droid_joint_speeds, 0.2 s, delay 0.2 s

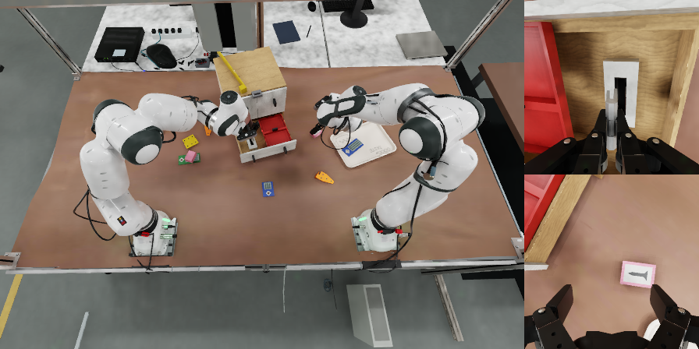R joints 22 7 5 -142 39 162 -53, 478 -279 101, 16 30 -94, 70 -71 -11, 88. L joints -50 22 4 -121 -6 156 123, 447 66 102, 15 -17 -97, -25 95 -21, 11. Camera -274 -8 1192, 41 1 -91, -1 -100 -2

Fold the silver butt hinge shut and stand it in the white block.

[0.15, 0.09, -0.21, 0.05, -0.46, 0.01, 0.47, 0.00, 0.00, 0.00, 0.00, -0.01, 0.00, 0.00, 0.00, 1.00]
